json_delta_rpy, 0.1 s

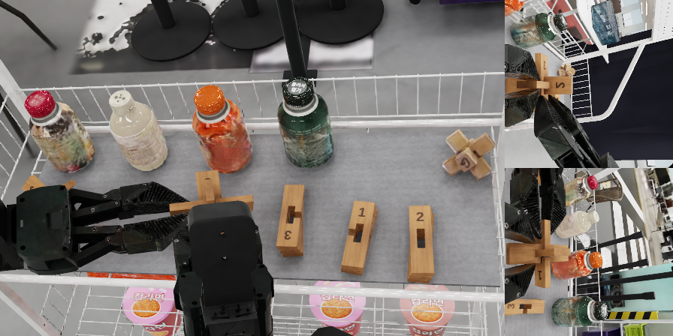R 495 6 139, 83 34 -44, 28 -94 -21, 24. L 511 46 142, 31 -93 -20, -95 -28 -16, 8. Camera 151 -202 733, 56 24 -79, 14 -97 -19

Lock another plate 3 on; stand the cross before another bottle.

{"right": {"position": {"x": 0.1, "y": -0.3, "z": -0.3}, "grip": 0.00}, "left": {"grip": 0.00}}
